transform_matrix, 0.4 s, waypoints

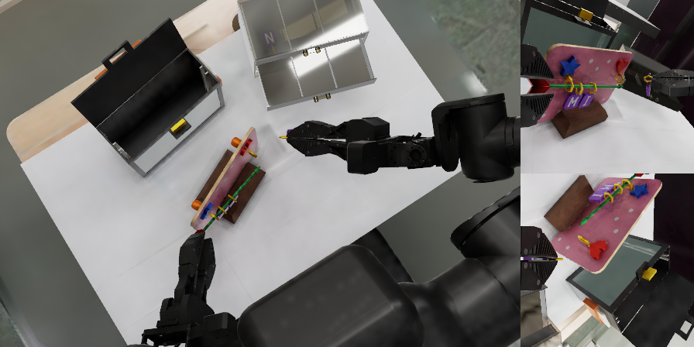R 330 -175 135, 58 57 -59, 81 -49 32, 3. L 263 73 116, 69 -56 -45, -64 -19 -75, 18. Camera 145 22 1338, 14 -9 -99, -54 -84 0
right matrix: 0.107 0.809 0.578 0.330 0.659 -0.493 0.567 -0.175 0.744 0.320 -0.586 0.135; gripper: 0.003
left matrix: -0.336 -0.640 0.691 0.263 -0.805 -0.186 -0.564 0.073 0.490 -0.745 -0.453 0.116; gripper: 0.018

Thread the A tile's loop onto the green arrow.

right matrix: 0.250 0.650 0.718 0.308 0.467 -0.730 0.499 -0.151 0.848 0.210 -0.486 0.123; gripper: 0.000
left matrix: -0.336 -0.641 0.690 0.263 -0.804 -0.186 -0.565 0.073 0.491 -0.744 -0.453 0.116; gripper: 0.000
